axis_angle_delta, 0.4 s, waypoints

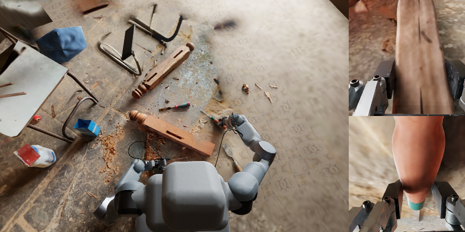R 535 -334 17, 31 33 -89, -73 69 0, 34. L 206 63 18, 12 -78 -61, -99 -15 0, 49. Camera 51 40 1506, 35 -1 -94, -3 -100 0

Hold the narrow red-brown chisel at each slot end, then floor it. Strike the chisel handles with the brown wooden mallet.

right position: -1.2 4.9 7.5; rotation: 0.48 0.29 -0.83 20.8; gripper: 0.0
left position: 3.9 0.9 10.1; rotation: 0.19 0.10 0.98 3.5; gripper: 0.7
